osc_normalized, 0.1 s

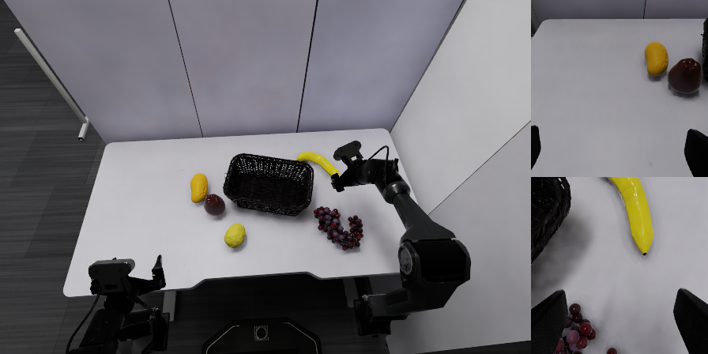R 380 -282 166, 52 9 -85, 36 -93 12, 75. L 123 297 226, 86 5 -51, 2 -100 -5, 100. Camera -103 0 925, 55 -4 -84, -6 -100 0

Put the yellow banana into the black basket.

[0.049, 0.001, -0.022, -0.001, 0.018, 0.018, -0.49, 0.000, 0.000, 0.000, 0.000, 0.000, 0.000, -1.00]
